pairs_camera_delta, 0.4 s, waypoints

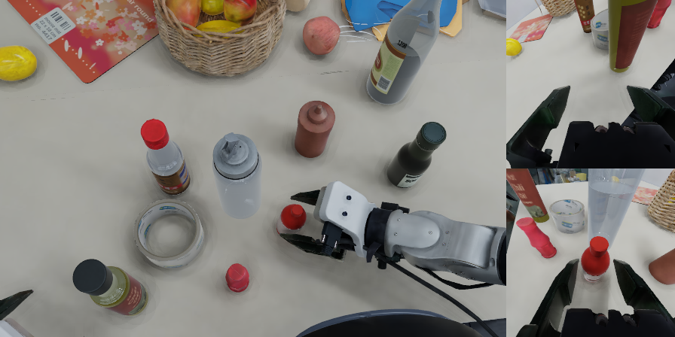R 52 67 646, -85 -10 52, 32 -88 36, 49. L -242 183 588, 40 -43 81, 76 65 -3, 82. Camera 668, 0 -38 -93

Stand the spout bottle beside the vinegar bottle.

R: position x=+20 y=-3 z=-36 rotation rx=-0.1 ry=+1.4 rz=+3.9 grip=+2 | L: position x=+0 y=+0 z=+0
